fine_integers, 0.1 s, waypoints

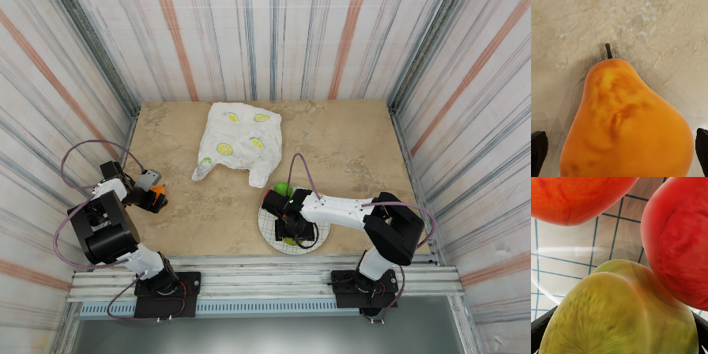R 138 -92 40, -1 -1 -100, 0 -100 1, 76. L 292 400 35, 38 -17 -91, -42 -91 -1, 94. Camera -169 -7 965, 50 0 -87, -1 -100 -1
13797,-9166,3998,31269,50,-197,7596,29241,40007,3471,29162,-6512,6351,9427

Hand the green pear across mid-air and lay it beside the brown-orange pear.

13797,-9166,3998,31394,1,-316,5692,29146,39962,4515,29102,-6519,6328,9540
